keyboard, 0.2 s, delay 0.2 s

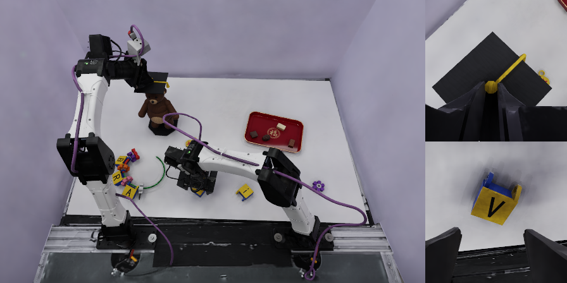R -54 893 337, 4 98 17, 98 -1 -21, 69. L -221 664 658, 66 51 56, 65 -2 -76, 13. Camera 949, 0 86 52, 100 0 0

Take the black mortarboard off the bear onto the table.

L> a1 r6 x13
